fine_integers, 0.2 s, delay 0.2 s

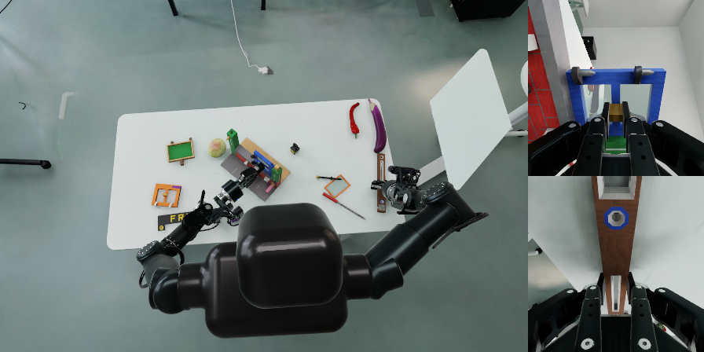R 343 -481 19, 50 -9 -86, 18 98 1, 28. L 401 10 142, 61 -79 0, 0 -1 100, 17. Camera 9 17 1214, 31 -1 -95, -7 -100 -1
34264,-48088,1925,2359,26030,-560,2810,40059,1013,14187,15155,5122,5242,1698

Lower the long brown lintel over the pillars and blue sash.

33261,-47896,3744,2363,26060,-563,0,40061,1015,14186,15156,5123,5232,0
